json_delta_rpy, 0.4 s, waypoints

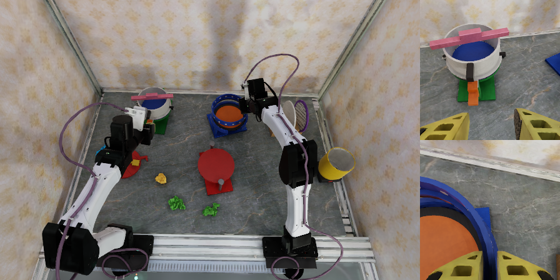R 571 -158 139, 64 12 -76, 22 -98 3, 6. L 392 243 231, 84 -13 -53, -16 -99 0, 34. Camera -108 11 995, 50 -1 -87, 1 -100 2

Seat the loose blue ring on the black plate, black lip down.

{"right": {"position": {"x": -6.9, "y": -1.8, "z": -14.4}, "rotation": {"roll": -0.7, "pitch": 2.6, "yaw": -0.1}, "grip": 0.00}, "left": {"position": {"x": -0.1, "y": 0.0, "z": -0.1}, "grip": 0.38}}
